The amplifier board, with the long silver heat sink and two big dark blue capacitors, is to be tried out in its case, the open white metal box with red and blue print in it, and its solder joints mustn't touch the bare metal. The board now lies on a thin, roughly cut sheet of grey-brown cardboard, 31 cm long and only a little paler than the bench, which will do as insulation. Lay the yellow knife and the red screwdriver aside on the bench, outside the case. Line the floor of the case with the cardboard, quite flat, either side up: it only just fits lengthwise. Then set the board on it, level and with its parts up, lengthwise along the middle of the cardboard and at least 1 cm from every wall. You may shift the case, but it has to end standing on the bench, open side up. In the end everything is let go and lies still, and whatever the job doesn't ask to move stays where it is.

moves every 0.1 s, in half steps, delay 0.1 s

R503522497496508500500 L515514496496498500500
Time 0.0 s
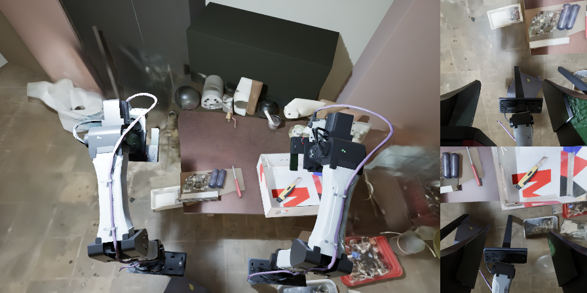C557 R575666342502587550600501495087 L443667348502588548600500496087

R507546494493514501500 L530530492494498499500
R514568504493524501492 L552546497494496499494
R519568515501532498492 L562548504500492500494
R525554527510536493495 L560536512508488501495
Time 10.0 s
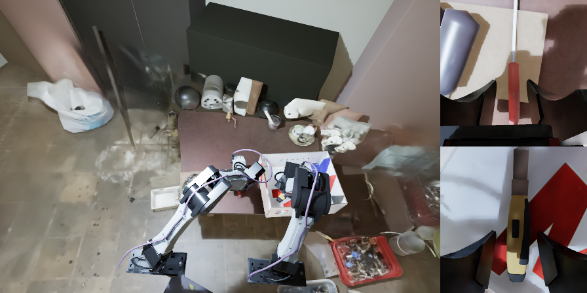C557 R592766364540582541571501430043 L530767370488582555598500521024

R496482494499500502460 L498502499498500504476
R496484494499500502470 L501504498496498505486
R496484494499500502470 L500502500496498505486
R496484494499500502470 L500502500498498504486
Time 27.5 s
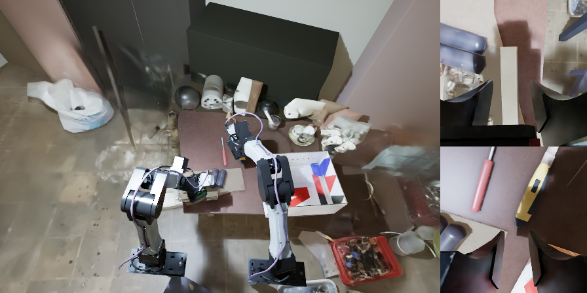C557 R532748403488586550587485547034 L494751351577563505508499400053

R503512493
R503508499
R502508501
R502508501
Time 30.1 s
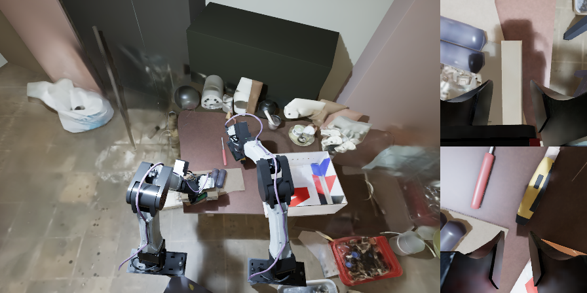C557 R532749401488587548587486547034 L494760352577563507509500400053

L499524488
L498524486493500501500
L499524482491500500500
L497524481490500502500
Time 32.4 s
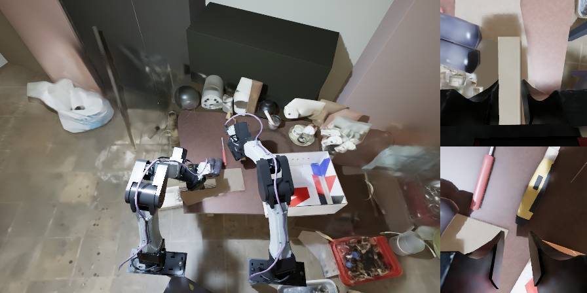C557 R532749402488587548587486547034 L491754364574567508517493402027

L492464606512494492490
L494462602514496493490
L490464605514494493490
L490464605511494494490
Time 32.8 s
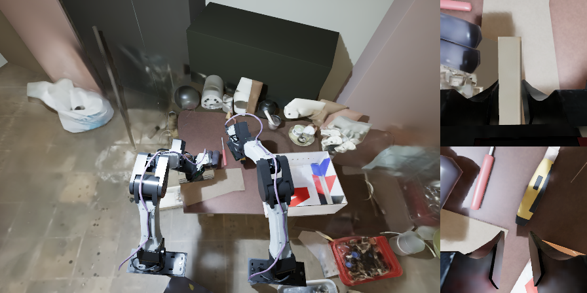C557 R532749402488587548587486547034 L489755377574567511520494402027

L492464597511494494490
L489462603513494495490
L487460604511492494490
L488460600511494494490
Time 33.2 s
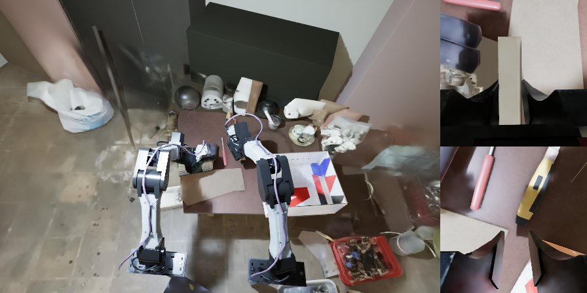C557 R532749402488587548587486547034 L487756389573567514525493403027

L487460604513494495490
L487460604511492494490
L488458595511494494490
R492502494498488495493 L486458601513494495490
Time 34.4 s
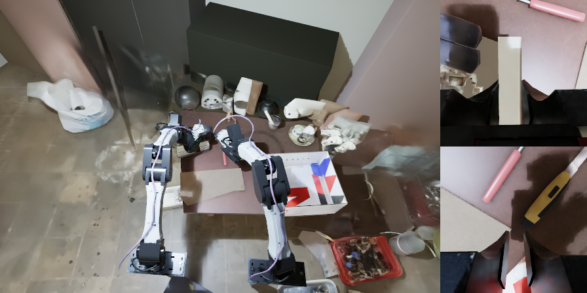C557 R526751398486590542565476572019 L482761417571567522535493406027

R475516478489448471494 L498442530515502496490
R476516476487450470500 L498442530515502496490
R475516478488450468494 L498444530515502496490
R477516479488450468500 L499452526515502496490
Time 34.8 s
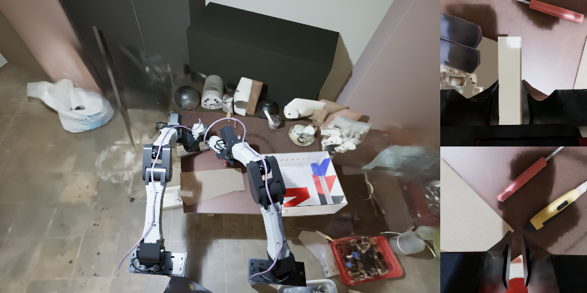C557 R521753396487592537542471586012 L482759419571566523535494407027

R479518478488450468500 L501462518511502496490
R479518479488450468500 L506468511509502495490
R472520479487456470500 L509470510509504495490
R462520477488464473500 L509472509508504497490
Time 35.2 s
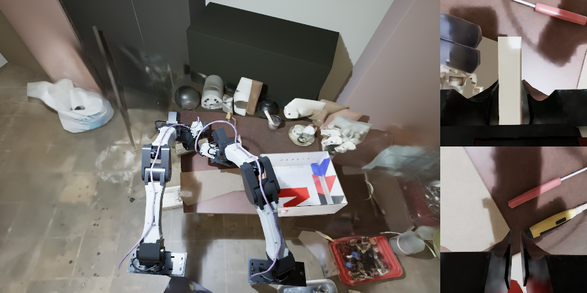C557 R516755394490594532517470594010 L481757420572566524536495407027

R445524480488470477495 L507474510508502497490
R432528481489474480495 L505476509507502499490
R433528483489478480500 L503478508506502501490
R438532481489482480496 L503482508506502501490
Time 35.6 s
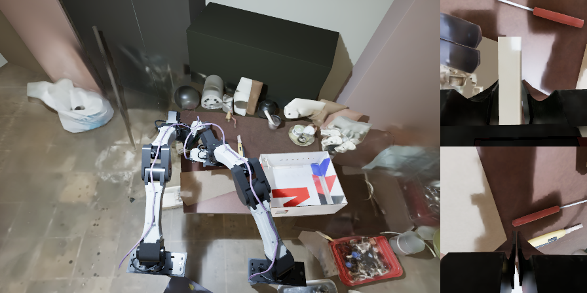C557 R504757394491595531501469595002 L482756420573564524535496406027

R451532482489486480500 L502488505
R463532484488488482500 L501496503
R487538485489492484500
R504540486489496486500 L500506500
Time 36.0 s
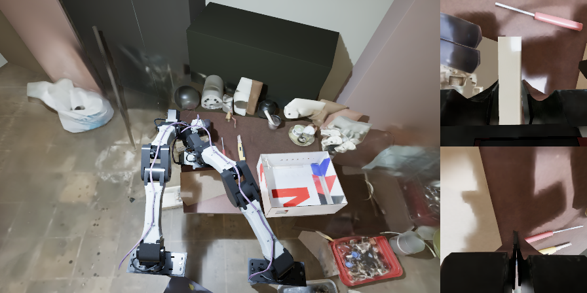C557 R494761394492595529493470595000 L482754421573564525535497406027

R514540489490498487500 L500506500
R514534493492500488500 L500506500
R512528492493500490500 L500506500
R511524494495500491500 L500504500
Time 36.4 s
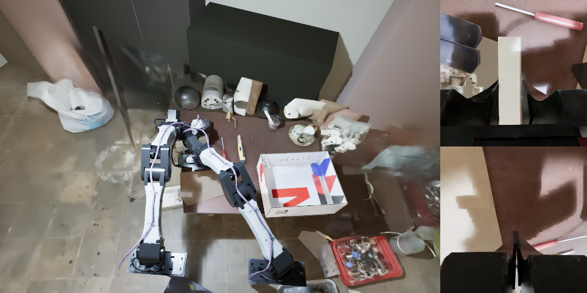C557 R494766394494596528492472596000 L482754421573564525534498406027

R509524495495500491500 L500504500
R508526497497500492500 L500504500
R508528497496500494500 L500506500
R509522495496500494500 L498506499
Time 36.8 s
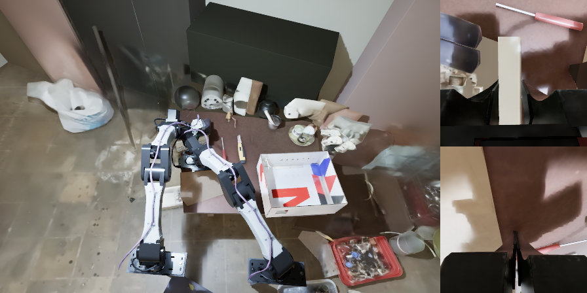C557 R494769394495596527492473596000 L482753421573564525534498406027

R509516495496498494500 L499506497
R507516494498498495500 L499506497
R509516495498500495500 L501506498
R509516495496500494500 L501506498
R510516491496500494500 L499506497
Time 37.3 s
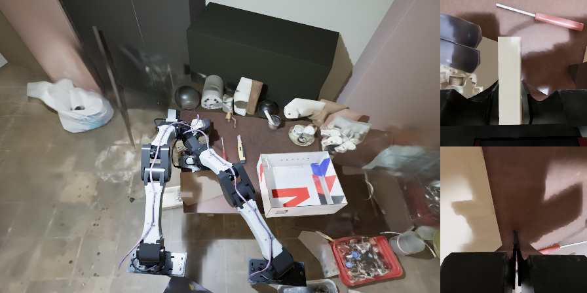C557 R494769394495596527492472596000 L482753421573564525534498406027

R510516491496500494500 L499506497
R509516491496500494500 L499506497
R509514491496500494500 L499506497
R508514493495500496500 L499506497
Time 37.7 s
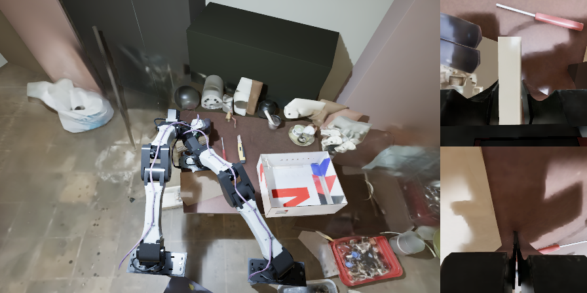C557 R494769394496596528491472595000 L482753421573564525534498406027

R505514494 L499506497
R503512493 L501506498
R501512492 L501506498
R501512492 L499506497
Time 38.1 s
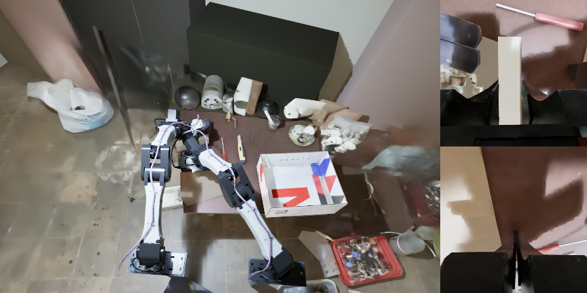C557 R494769394497596528491472595000 L482753421573564525534498406027

R501512492 L499506497
R501512492 L499506497
R501512492 L501506498
R501512492 L501506498
R501512492 L499506497
R501512492 L499504497
R501512492 L499504497
R501512492 L501506498
R501512492 L499504497
R501512492 L499504497
R501512492 L499504497
R502512470 L501504498
R503512449
R510512423
R515512404489500500500
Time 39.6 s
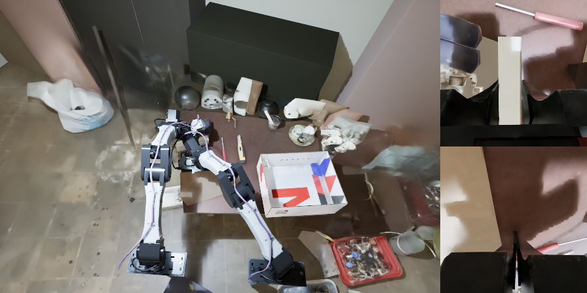C557 R495769393497595532490468594000 L482754421573564525534498406027

R512510389487502501500
R508510385486504502500
R505508382485506504500
R503506381485506504500
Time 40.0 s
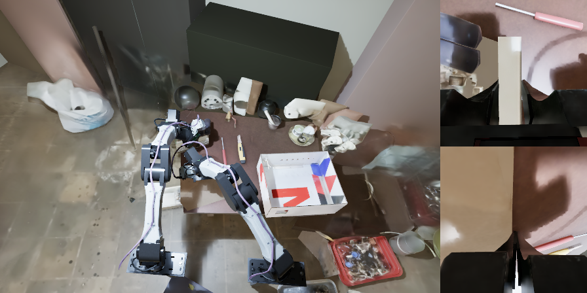C557 R497769381499594533488467594000 L482754421573564525534498406027

R503506381484506506500
R503506381484504506500
R502478398483506508500
R501450415483506508500
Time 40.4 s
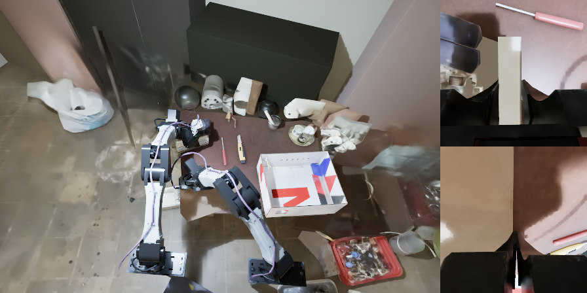C557 R498769368500594533487467594000 L482753421573564525534498406027

R501428430490506509514
R500408441496504509506
R497408444517502516508
R492420444535500520500
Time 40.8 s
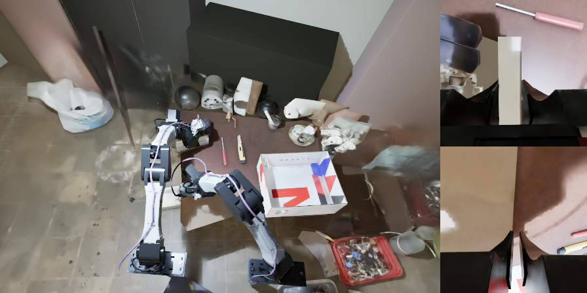C557 R500764358501596528487472595005 L482753421573564525534498406027

R495444438547500523512
R487456450557500525508
R479456464565502531513
R472448474569502537508
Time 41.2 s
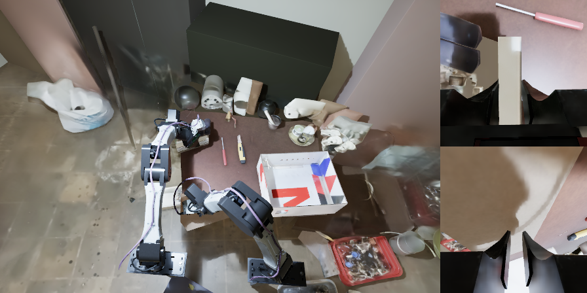C557 R506766341500591541480460589019 L482753421573564525534498406027

R466440478572502541513
R463438479573504543508
R463436479572504545512
R467440476569504546508
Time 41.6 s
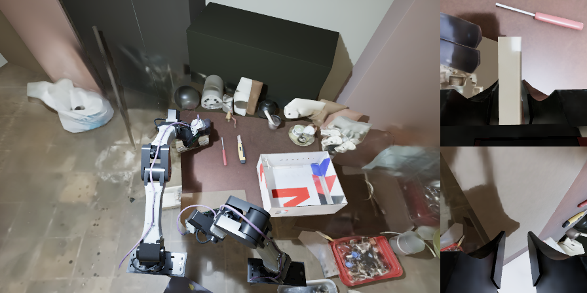C557 R507765332491577563477437574034 L482753421573564525534498406027

R475448472566506545512
R485458469558508541508
R486456478548508539505
R484456486541510540506
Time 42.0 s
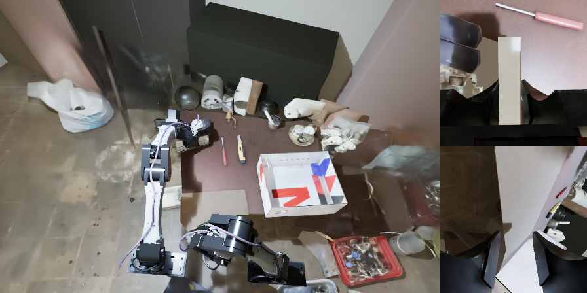C557 R507765324482558579477419554046 L482753421573564525534498406027

R487458490536510538506
R490466487529508533500
R495470487524508530500
R492474494517508530500
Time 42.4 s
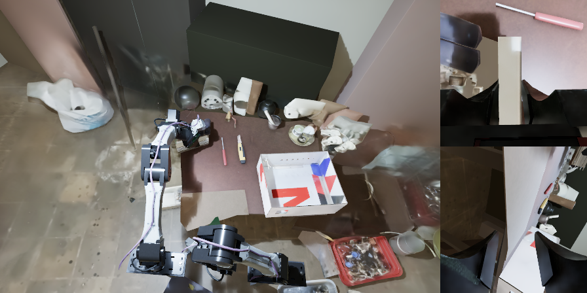C557 R506765322479546586483411543051 L482754421573564525534498406027

R491480500512508527500
R490484502508508526500
R488488501506506525500
R487486501506506525500
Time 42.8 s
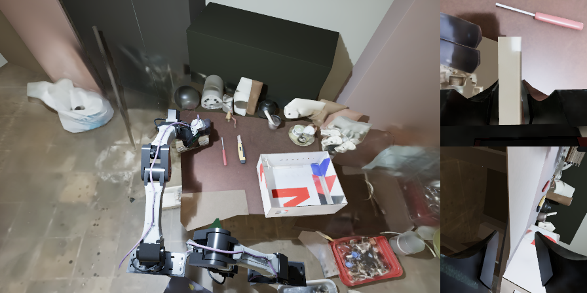C557 R507766322479543588485410540051 L482754421573564525534498406027

R484482502505504524500
R479476502505504524500
R479474502505504524500
R481476503504504521500
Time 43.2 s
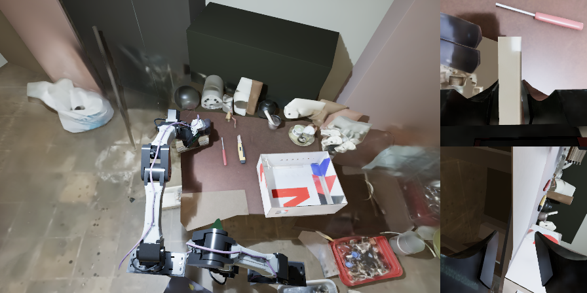C557 R507767322478542588486409540051 L482754421573564525534498406027

R482476501504504521500
R484478502503504519500
R487480501502502514500
R488484501501502512500
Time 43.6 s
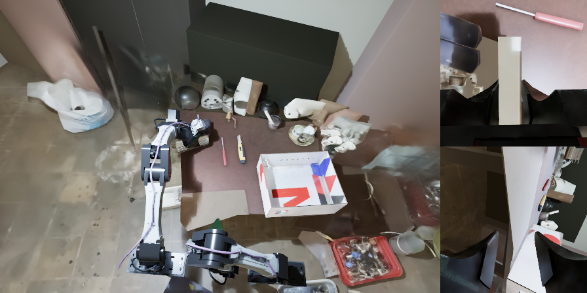C557 R506766322477540589492408539051 L482754421573564525534498406027

R491486500501500507500
R496492500
hold
hold
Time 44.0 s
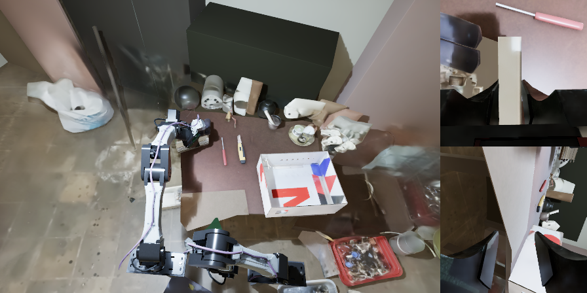C557 R504764322476538589496408538051 L482754421573564525534498406027

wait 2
R501512507499502497500
R499520513500504496500
R499526522500504496500
R496530529500504496500
R502534536499502493500
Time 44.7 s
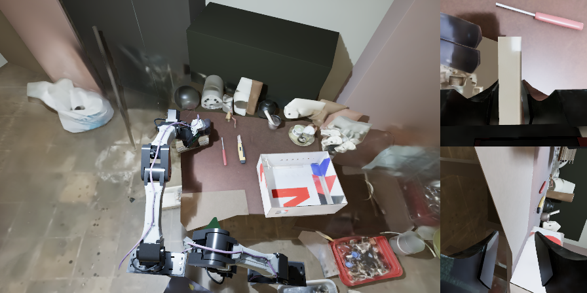C557 R503764324477537590500407538051 L482754421573564525534498406027

R500532535498500490500
R493532534497496492500
R489532535497494492500
R489534535497494492500
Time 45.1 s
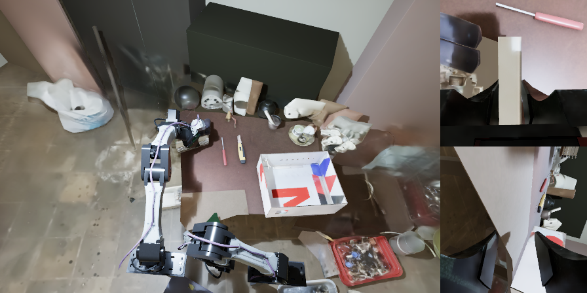C557 R502766329480536591500407537051 L482754421573564525534498406027

R489532535496492494500
R489526524496492494500
R494522513496492494500
R496520505496492494500
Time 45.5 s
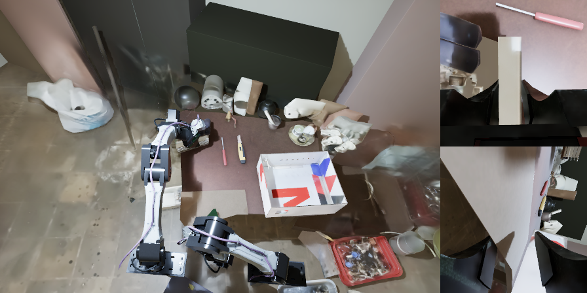C557 R501767333480536591500407537051 L482754421573564525534498406027

R497520503496492494500
R499512502496494494489
R500504500496494494489
R500496500496494494482
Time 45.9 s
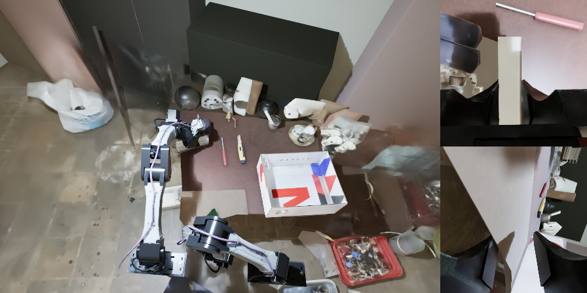C557 R501767333479536591500407537041 L482754421573564525534498406027

R501488498496494494489
R498482499496494494479
R502482501495496491485
R504486502496496489475
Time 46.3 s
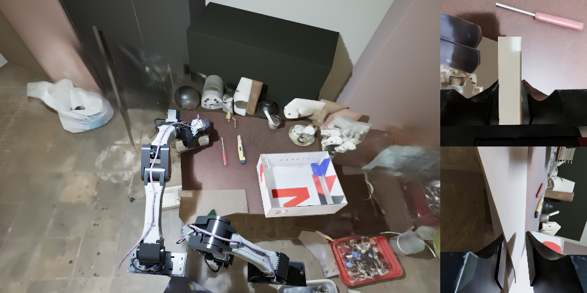C557 R500763334478535591502407536016 L482754421573564525534498406027

R506488501494496489483
R507496499494494489493
R507502499494496489500
R507508499494496489500
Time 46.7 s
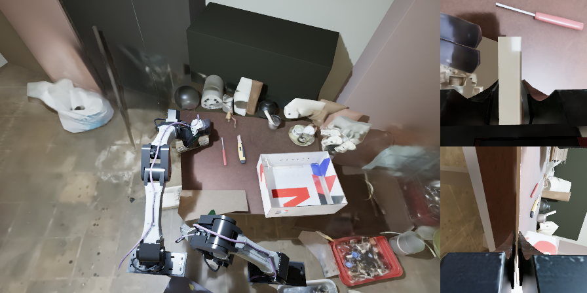C557 R500759334478535591502407536002 L482754421573564525534498406027

R506508501494496489500
R504508500496496489498
R504508500495496491498
R504510500495496491498
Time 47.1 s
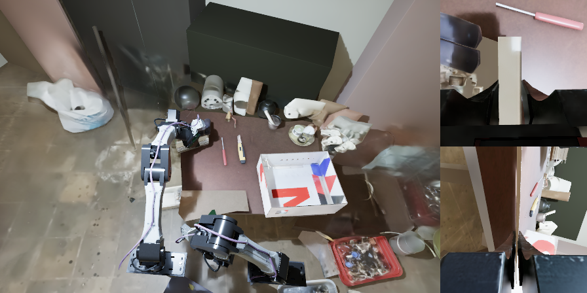C557 R500759334479535591501407536002 L482754421573564525534498406027

R504510500495496491498
R504510500495496491498
R504510500495496491498
R504508502496496494498
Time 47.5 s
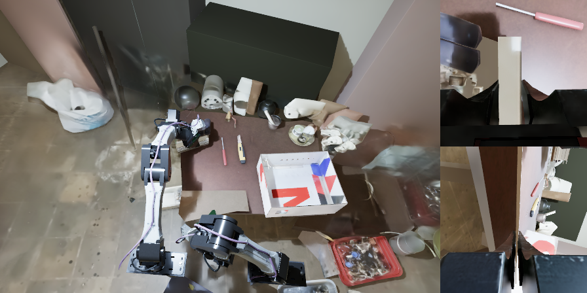C557 R501760333478537590499407538002 L482754421573564525534498406027

R504506502498498495498
R502504501
hold
hold
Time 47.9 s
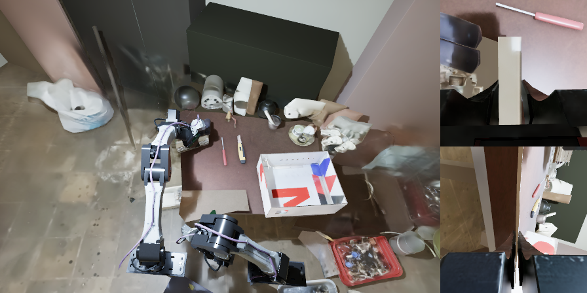C557 R501760333478538590497408538002 L482754421573564525534498406027

hold
hold
R502480501504500500498
R502460501508500501498
R501438503512500503498
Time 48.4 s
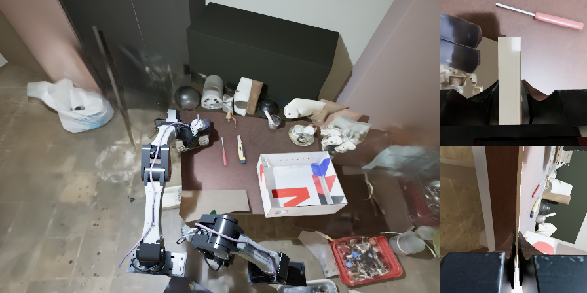C557 R501759333478538590496407538002 L482754421573564525534498406027

R499422506514502504498
R501410512508502501498
R504400520502504501498
R511398525496504498498
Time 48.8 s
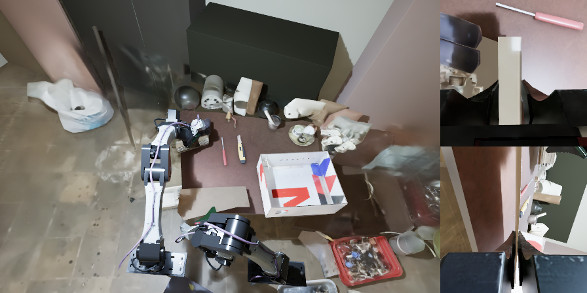C557 R500745335476534591498406534002 L482754421573564525534498406027

R513408525491502496498
R514424522487498490498
R511430520484496486498
R504424521483494488498
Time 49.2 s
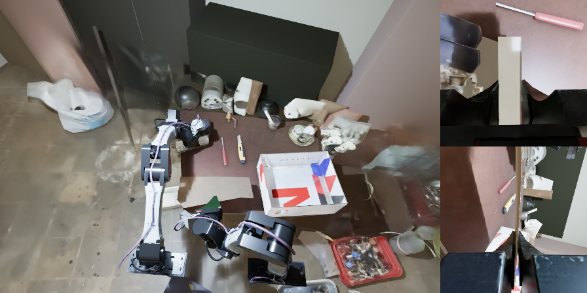C557 R503728340478536591501407537002 L482754421573564525534498406027

R495412526484494491498
R501406527484494493498
R508404526483494490498
R532426521480496491498
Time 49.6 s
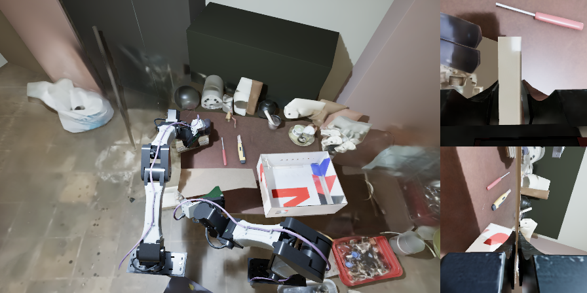C557 R505712345478542588500410543002 L482754421573564525534498406027

R552444517479496493498
R562460512478496495498
R567474508479496497498
R565476507481494503498
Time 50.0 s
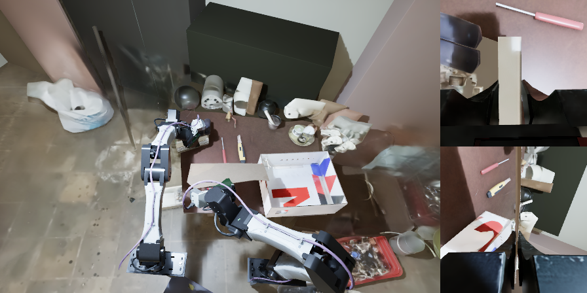C557 R517705347482551584498415552002 L482754421573564525534498406027

R565480507484494506498
R538482504489494506498
R536488503489492506498
R543492506489492506498
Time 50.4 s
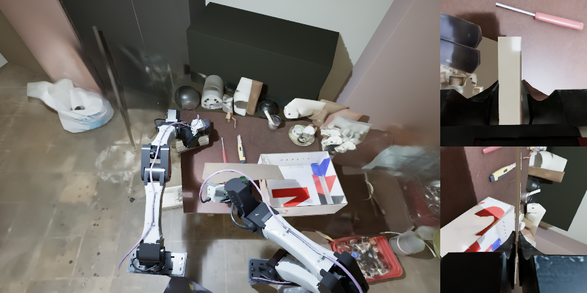C557 R529704348483558580499419559002 L482754421573564525534498406027

R563484511490494507498
R540480509495494506498
R534484507493490506498
R540486509490490507498
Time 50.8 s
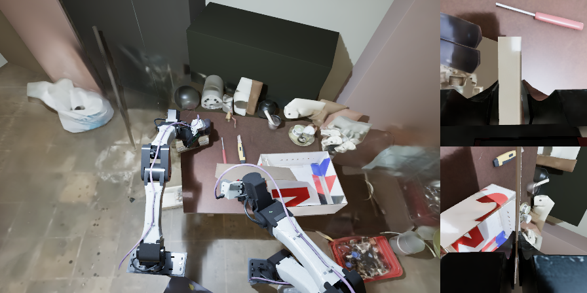C557 R540704348484563576502423564002 L482754421573564525534498406027

R560478514492494507498
R563466517494492508498
R555460518496488509498
R552462521498486510498
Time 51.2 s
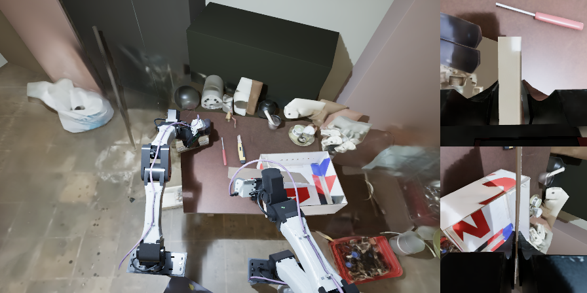C557 R556705349487569571507429570002 L482754421573564525534498406027

R552466521496486509498
R552472521494486508498
R555476524492486507498
R530478522497484507498
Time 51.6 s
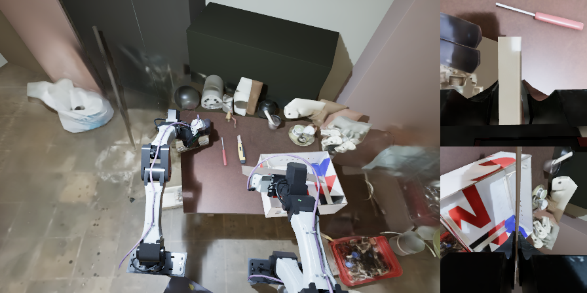C557 R570703349487573567510434574002 L482754421573564525534498406027

R532478521497484507498
R540478522495486506498
R563476526495490506498
R544478524498490505498
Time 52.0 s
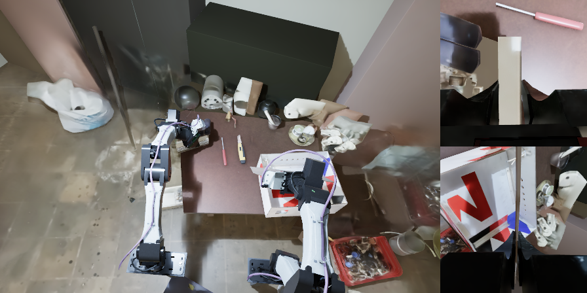C557 R580702351485577563511439578002 L482754421573564525534498406027

R537482521498488505498
R533482519498488505498
R539482522498490505498
R537484521498492505498
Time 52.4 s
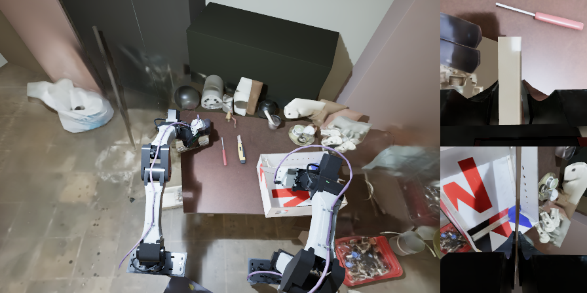C557 R589701351484579559512442581002 L482754421573564525534498406027

R524486520498492505498
R512488518500492504498
R509488519502492505498
R510488517502494505498
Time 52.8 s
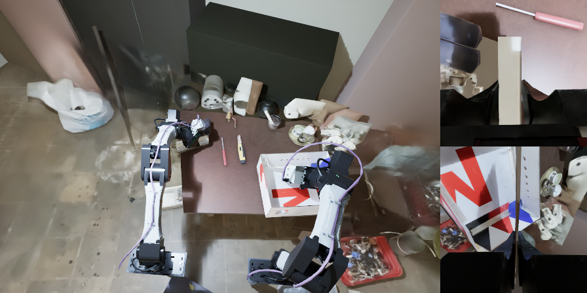C557 R593701351483581557511444582002 L482754421573564525534498406027

R513486519502496505498
R513488521502496505498
R513488521502496505498
R513490521501496507498
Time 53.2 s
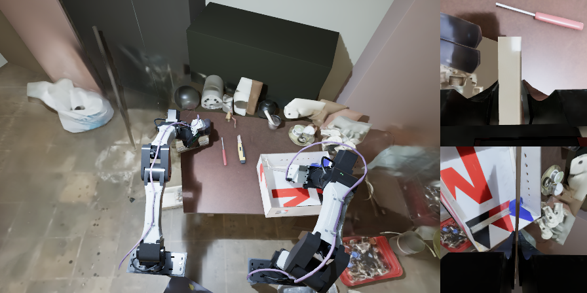C557 R596700352483581556511446583002 L482754421573564525534498406027

R509490519502496505498
R503490519504494506498
R497490516504494506498
R496490518504496506498
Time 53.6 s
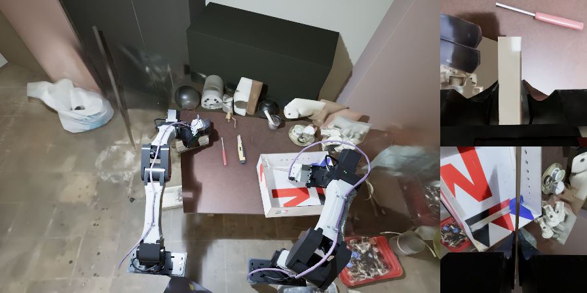C557 R597700352483582555511447584002 L482754421573564525534498406027

R498490519505496504498
R497490521505496504498
R497492516505496504498
R497494512
